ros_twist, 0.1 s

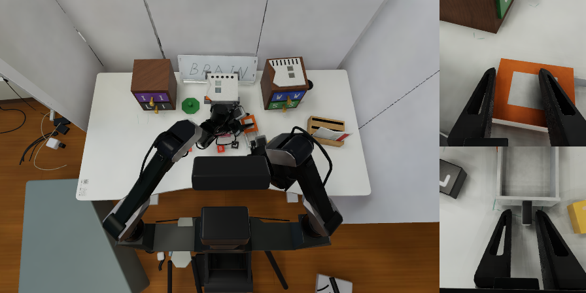R 293 -146 19, 71 15 -69, 21 -98 0, 27. L 421 -123 42, 35 -86 -37, -93 -37 -3, 46. Camera -10 8 983, 32 0 -95, -2 -100 0

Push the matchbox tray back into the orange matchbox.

right_twist: {linear: {x: 0.071, y: 0.023, z: 0.004}, angular: {x: 0.03, y: -0.03, z: -0.01}}
right_gripper: {position: 0.026}
left_twist: {linear: {x: -0.003, y: -0.003, z: 0.002}, angular: {x: 0.00, y: 0.00, z: 0.00}}
left_gripper: {position: 0.046}
